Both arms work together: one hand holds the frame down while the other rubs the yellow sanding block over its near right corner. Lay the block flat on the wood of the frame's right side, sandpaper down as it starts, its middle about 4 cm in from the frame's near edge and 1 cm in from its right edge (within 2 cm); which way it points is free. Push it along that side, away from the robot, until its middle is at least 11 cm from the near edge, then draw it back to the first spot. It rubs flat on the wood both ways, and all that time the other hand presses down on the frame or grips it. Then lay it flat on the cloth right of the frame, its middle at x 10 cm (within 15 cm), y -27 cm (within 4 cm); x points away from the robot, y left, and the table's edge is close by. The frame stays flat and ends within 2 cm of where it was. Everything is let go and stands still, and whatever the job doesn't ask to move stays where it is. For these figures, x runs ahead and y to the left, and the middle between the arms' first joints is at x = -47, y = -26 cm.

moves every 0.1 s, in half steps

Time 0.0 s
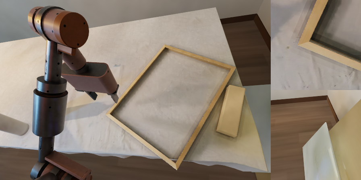C556 R652605247522537590597499477078e627580098 L450604308496600500597503477078e431584251

R470502515 L503502503500504500466
R442504528497504500500 L498504506500504500466
R409504543497506503500 L498504509500508500485
R388502553496508505500 L498506512499510502500
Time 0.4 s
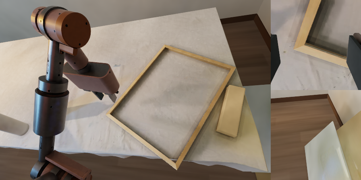C556 R638606253524539589597498475078e609583105 L452605309498600499595502470046e430583252

R381502558496508505500 L503506513500512500500
R378502559498508506500 L503506513500512500500
R378504556496508505500 L502508514500512500500
R378506556495506506500e438498558 L502508514500514500500
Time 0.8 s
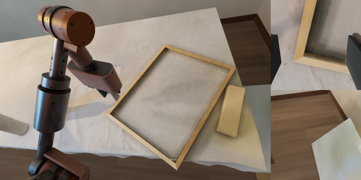C556 R613607265528542586595501469078e580582119 L455606311499600500591500459045e429582253

R380502557495506503500e501530560 L503508513500514500500
R380498560495502496500 L504508514500512500500
R380498560495502496500 L502508514500512503500
R378498559497504497500e535548610 L502506514500514503500
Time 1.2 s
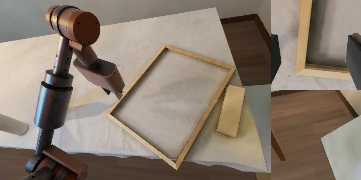C556 R588609276530547583594502465078e582588135 L457608314500600500586500448045e428581255

R380496560497504497500e544546633 L502506514500512500500
R380494560497504497500 L502508514500512500500
R386494559497504497500 L500508513500510500500
R388498556497504497500e559496717 L498506509500506500500
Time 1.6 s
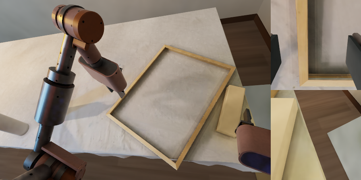C556 R563611287533551579592501461078e590594166 L459609316501600500580499440045e427580256

R416492548e556478699 L497504507499504502500
R445486540502500494500 L495502506499504502500
R476488524 L492502504
R494488511 L490502502
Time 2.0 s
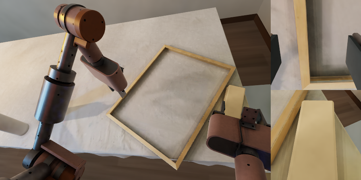C556 R553610293534550579592500461078e599589196 L460609317502600499578498437045e427579257

R500494503 L490502502
R502496501 L492500501
R502496501 L492500501
R502496501 L493500502
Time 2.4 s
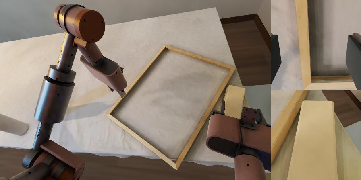C556 R553610293534550579592500461078e599589196 L459609317501600499578499437045e427579257

hold
hold
hold
hold
R505524517500500500484 L492532501502498501500
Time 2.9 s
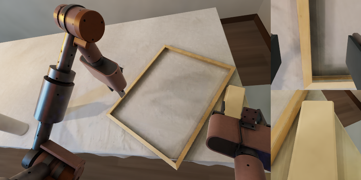C556 R553611293534550579592500460073e599589196 L459610317501600500578499438045e426580256

R508546535500502500484 L485564503502496501500
R509548530498502499494 L484564500
R508542522 L488554498
R506536512 L493544499
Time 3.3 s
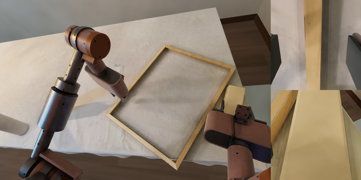C556 R555620299535551579591500459063e599588199 L456622318501600500579500439045e423583252

R504534508 L498538499
R502520504 L498522499
R502506501 L498506499
hold
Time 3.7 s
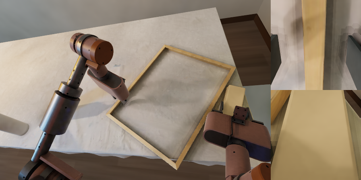C556 R555623299536551578591499459063e599587199 L456626318501600500580499439045e423584250

hold
R500500500500500500460 L500500500500498500460
R500500500500500500460 L500500500500498500460
R500500500500500500460 L500500500500500500475
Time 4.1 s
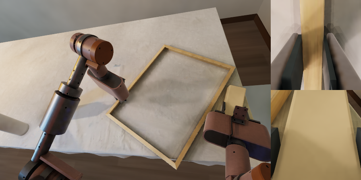C556 R555623300535551579591499459051e599587199 L456626318500600500579500439012e423584250

R500500500500500500460 L500500500500500500488
R498500499500500500460 L500500500500500500488
L502500501500500500488
R500470500
R498438499
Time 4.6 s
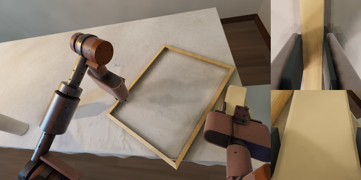C556 R555620299536551578591498460051e600588199 L456626318500600500579500439012e423584250

R476446486502488501490
R454468468502474501490
R443486456502468501490e514528450
R440498454502466501490e510532439
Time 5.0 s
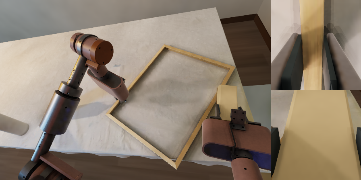C556 R545613293520550584598499478051e603590194 L456626318500600500579500439012e423584250

R438504450499466502490
R439502451499466502490
R439500451500466500490e513520449
R436500451500466500490e505522440
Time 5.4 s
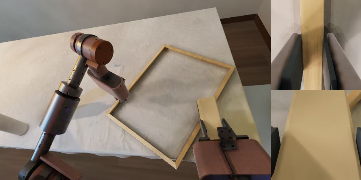C556 R531613283497550586600498504051e607595186 L456626318500600500579500439012e423584250

R437506447497468503490
R438502450499466502490
R439500451500466500490e513512462
R438500453500466500490e504512454
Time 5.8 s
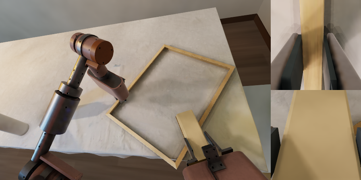C556 R518613272475550583595498530051e609597179 L456626318500600500579500439012e423584250

R442502454497468503490
R444504455497468503490
R463514470502478501490e503506471
R480522484502490501490e488508452
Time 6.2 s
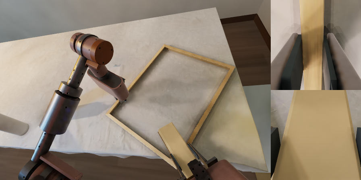C556 R508614265459550577588499548051e611598175 L456626318500600500579500439012e423584250

R493516492
R498506499
hold
hold
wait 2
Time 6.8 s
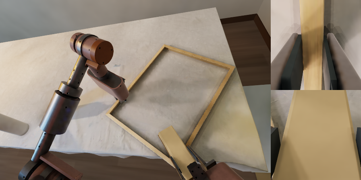C556 R508616264459550576588500548051e610599171 L456626318500600500579500439012e423584250

R499508502500500500506
R496516505
R497516503
R500512500e482502468
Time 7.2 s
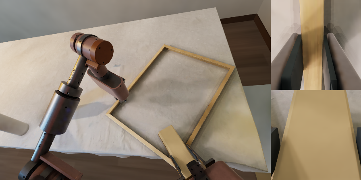C556 R508618265459550576588499548051e610599171 L456626318500600500579500439012e423584250

R505506504e482502465
R508504506
R510504513
R513502518
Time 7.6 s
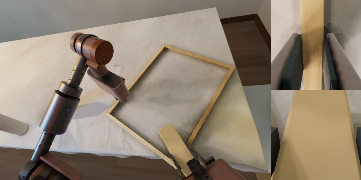C556 R508618267458550576588500548051e608599168 L456626318500600500579500439012e423584250

R517500521e502500501
R518500522e503500500
R521500525
R520502523
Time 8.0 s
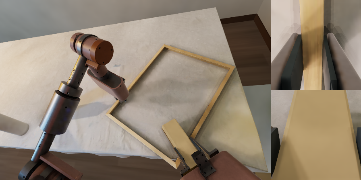C556 R512618271458550576588500548051e610599169 L456626318500600500580500439012e423584250

R521502525
R520500523
R520500526
R520502526
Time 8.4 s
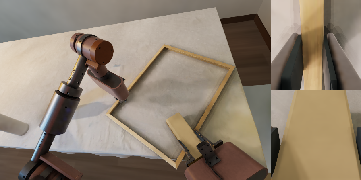C556 R516618276458550576588500548051e613599173 L456626318500600500580500439012e423584250

R521502525
R521500525
R520500523
R518502522
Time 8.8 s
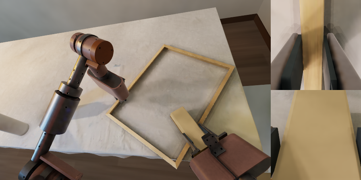C556 R520618281458550576588500548051e616598177 L456626318500600500580500439012e423584250

R513502518
R512500514
R501502498
R490504484
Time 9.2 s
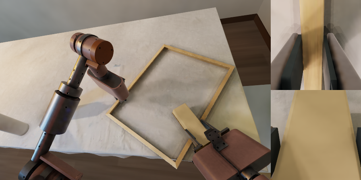C556 R521618283459549577588500547051e617598178 L456626318500600500580500439012e423584250

R479502475
R474502466
R472502462
R472502462
